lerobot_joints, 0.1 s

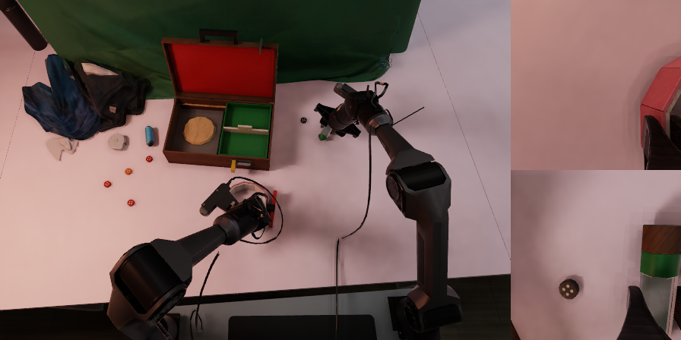R joints 10 136 -110 8 51 40, 533 -185 21, 30 13 -94, -54 -80 -28, 27. L joints -47 104 -59 26 55 -110, 260 119 39, 25 26 -93, 72 -69 0, 8. Camera -2 56 903, 42 -1 -91, -7 -100 -2
{"right_j1.pos": 10.4, "right_j2.pos": 136.2, "right_j3.pos": -110.1, "right_j4.pos": 7.9, "right_j5.pos": 50.6, "right_j6.pos": 39.8, "right_grip.pos": 28, "left_j1.pos": -46.6, "left_j2.pos": 104.4, "left_j3.pos": -59.0, "left_j4.pos": 26.4, "left_j5.pos": 55.1, "left_j6.pos": -110.4, "left_grip.pos": 8}

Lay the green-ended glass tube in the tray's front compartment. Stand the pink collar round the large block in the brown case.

{"right_j1.pos": 10.3, "right_j2.pos": 135.8, "right_j3.pos": -110.6, "right_j4.pos": 7.8, "right_j5.pos": 51.5, "right_j6.pos": 40.0, "right_grip.pos": 19, "left_j1.pos": -46.6, "left_j2.pos": 103.5, "left_j3.pos": -59.5, "left_j4.pos": 26.1, "left_j5.pos": 56.2, "left_j6.pos": -109.3, "left_grip.pos": 0}
